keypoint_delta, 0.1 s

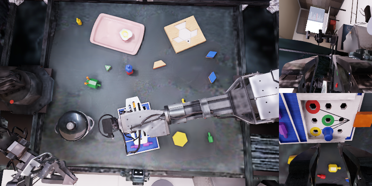R 17 646 2, 16 99 4, -20 -1 98, 31. L -191 507 -172, 85 5 -53, -14 98 -14, 29. Camera 708, 0 99 15, 100 0 0

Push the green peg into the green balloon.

R528472480504503502485499519 L500500500499505499500496501
